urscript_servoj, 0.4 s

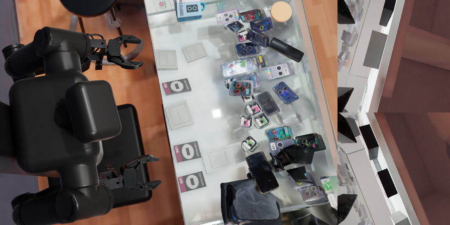R joints 48 -1 13 -91 162 35 0, 216 -156 75, 95 2 -31, 10 93 37, 87. L joints 41 5 18 -86 -155 24 34, 237 341 59, 95 -13 -30, 6 97 -24, 103. Camera 236 -223 1768, 3 17 -99, 98 -18 0
servoj([0.8352, -0.0111, 0.2318, -1.5868, 2.8249, 0.6171, 0.0012]) # right
rq_move(39) # right
servoj([0.7184, 0.0841, 0.3072, -1.4971, -2.6968, 0.4137, 0.5882]) # left
rq_move(0) # left

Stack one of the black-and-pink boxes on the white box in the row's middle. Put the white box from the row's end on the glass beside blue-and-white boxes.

servoj([0.4737, -0.1586, 0.5716, -1.2435, 3.1340, 0.6624, 0.5776]) # right
servoj([0.5421, 0.1750, 0.1874, -1.1592, -2.9120, 0.7240, 0.4399]) # left
